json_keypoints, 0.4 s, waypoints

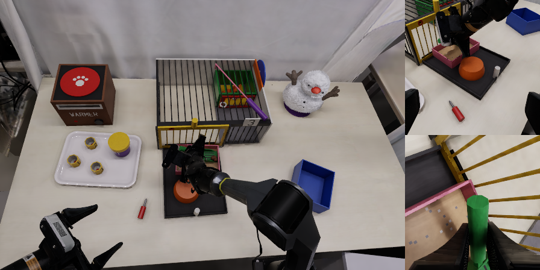R 380 -50 69, 68 7 -73, 69 -38 61, 16. L 109 158 231, 56 -70 -44, -78 -63 1, 99. Camera 3 3 867, 48 -11 -87, -3 -99 10
{"right": {"points": [298.0, -58.5, 156.0, 367.4, -43.7, 57.6, 392.1, -57.1, 79.5]}, "left": {"points": [41.4, 242.0, 283.4, 62.7, 120.7, 231.0, 155.0, 195.5, 230.1]}}

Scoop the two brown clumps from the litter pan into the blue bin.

{"right": {"points": [298.2, -27.8, 152.9, 372.5, -34.2, 58.3, 386.4, -39.4, 71.7]}, "left": {"points": [41.4, 242.1, 283.4, 62.4, 120.5, 230.8, 155.4, 195.9, 229.9]}}
